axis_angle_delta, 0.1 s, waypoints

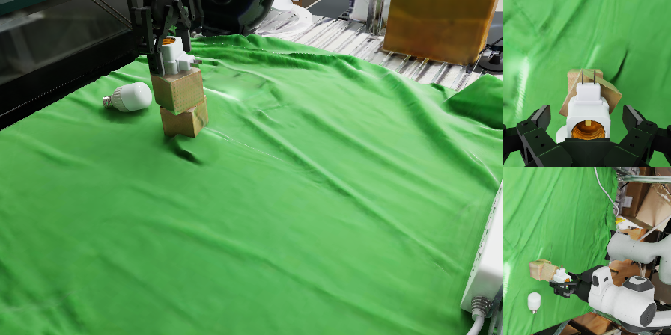R 527 121 137, 0 0 -100, -97 -24 0, 85. Camera 69 -334 418, 65 44 -62, 54 -84 -3

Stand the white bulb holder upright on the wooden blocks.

position: 0.3 0.1 0.3; rotation: 0.62 -0.73 -0.28 0.3; gripper: 8.5
